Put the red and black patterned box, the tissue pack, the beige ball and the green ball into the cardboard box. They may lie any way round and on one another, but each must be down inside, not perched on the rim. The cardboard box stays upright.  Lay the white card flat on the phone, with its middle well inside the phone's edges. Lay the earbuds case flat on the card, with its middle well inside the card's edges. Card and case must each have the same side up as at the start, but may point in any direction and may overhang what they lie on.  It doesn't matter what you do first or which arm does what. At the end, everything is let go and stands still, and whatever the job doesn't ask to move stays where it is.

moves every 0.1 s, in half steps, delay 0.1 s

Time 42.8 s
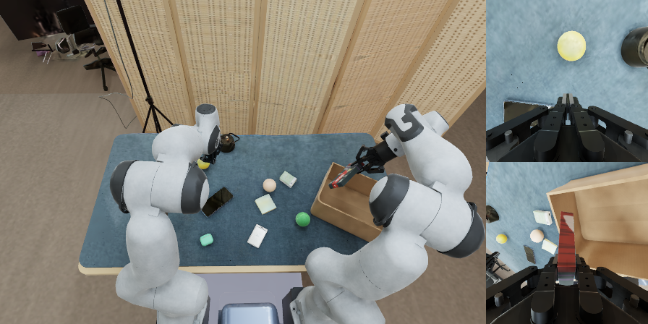C556 R614732401442581494566542437019e595634310 L467762428500600500564500577001e453638327

R515510481
R510508482
R506506485
R505504487
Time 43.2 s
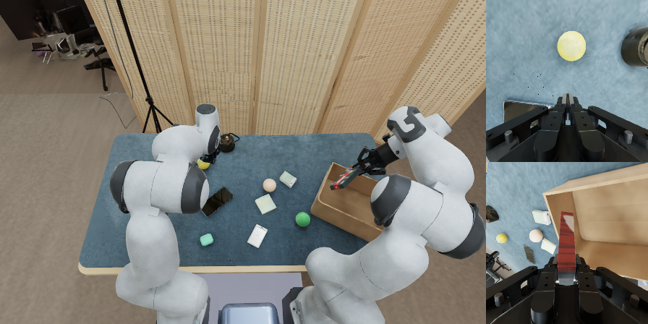C556 R616733400442581494565543437019e596634309 L467762428500600500564500577001e453638327

R505504487
R505504487
R505502487
R503500490
R499496493
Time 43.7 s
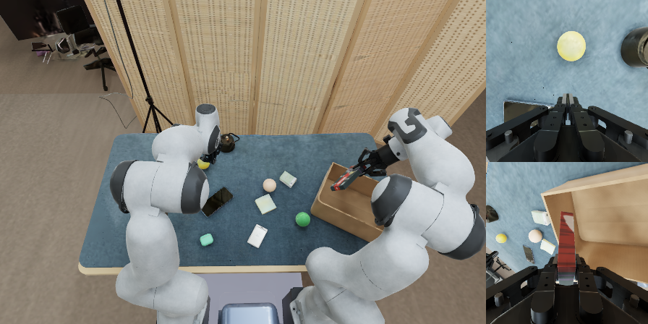C556 R617735399441581495565543438019e596634309 L467762428500600500564500577001e453638327

R496492495
R495492497
R496494498
hold
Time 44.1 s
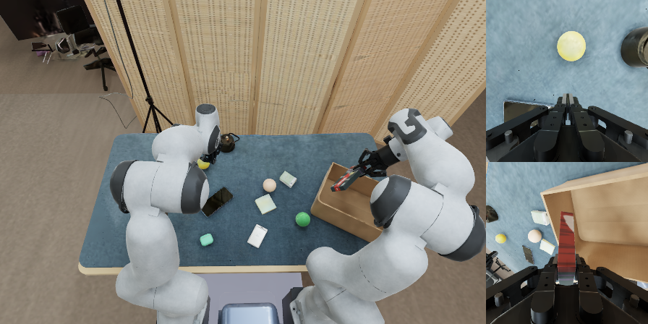C556 R616734398442582496566543438019e595634308 L467762428500600500564500577001e453638327

hold
R502504501
R502504501
R501502503
R501502503
R501502503
R503502504
R501502503
R503502504
R503502504
R501502503
R503502504
R503532504
R503560504
